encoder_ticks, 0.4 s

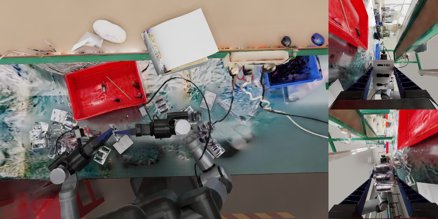R joints -2 -22 7 -102 -110 61 -90, 331 -14 164, 38 93 0, 0 0 -100, 75. L joints -4 22 -8 -101 109 56 88, 353 8 166, 38 -92 -1, 0 -1 100, 61. Camera 279 -217 1071, 7 -3 -100, -39 -92 0
2026,1800,2128,883,794,2737,1028,75,2003,2296,1957,901,3286,2691,3054,61

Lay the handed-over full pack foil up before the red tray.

2061,1737,2083,847,782,2762,1043,76,1995,2361,1949,850,3219,2674,2977,19
